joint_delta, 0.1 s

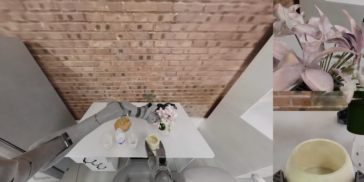R joints -98 -31 -39 -130 8 -3 -50, 312 -97 104, 89 -2 -45, -2 -100 0, 96. L joints 22 36 50 -121 -37 49 -22, 430 -185 215, 17 -83 -53, -97 -23 4, 9. Base. Camera 51 26 721, 84 -1 -54, -1 -100 0

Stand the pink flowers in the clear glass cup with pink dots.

R500500500500500500500459 L451425565577500504570496
